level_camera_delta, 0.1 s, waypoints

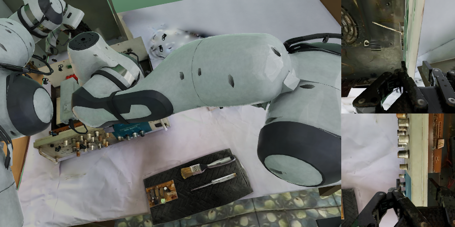R -313 695 389, -20 98 -6, -25 1 97, 52. L -402 698 729, 28 96 7, -25 0 97, 35. Camera 834, -14 85 50, 99 16 0

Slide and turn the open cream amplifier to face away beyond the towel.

R499511500500501501501 L500511501501500499501
